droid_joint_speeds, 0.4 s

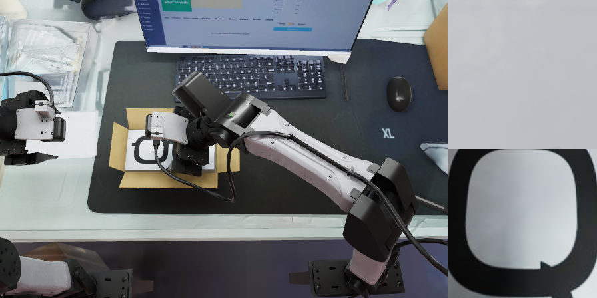R joints 48 110 94 -43 -23 -34, 274 91 154, 3 61 -79, 100 -4 0, 92. L joints 17 92 93 -88 26 110, 294 323 211, 16 -41 -90, -98 3 -18, 88. Camera 8 -2 865, 35 -2 -94, -5 -100 1

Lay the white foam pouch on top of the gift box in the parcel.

[-0.01, 0.02, -0.05, 0.07, -0.02, -0.01, 0.45, 0.00, 0.00, 0.00, 0.00, 0.00, 0.00, 0.18]
